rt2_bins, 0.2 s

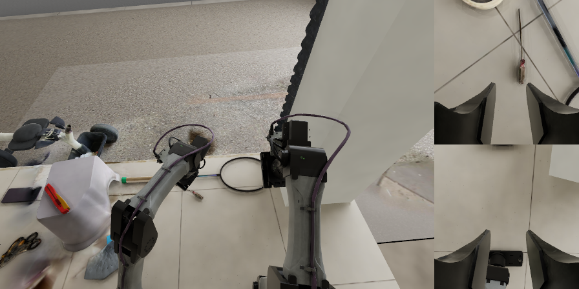R 276 -252 301, 47 1 -88, 0 -100 -1, 42. L 390 43 139, 31 37 -88, 82 -58 4, 35. Camera -42 -57 886, 64 -4 -77, -7 -100 0

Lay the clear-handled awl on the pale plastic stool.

0 128 128 128 128 128 128 131 133 109 102 130 132 130 153
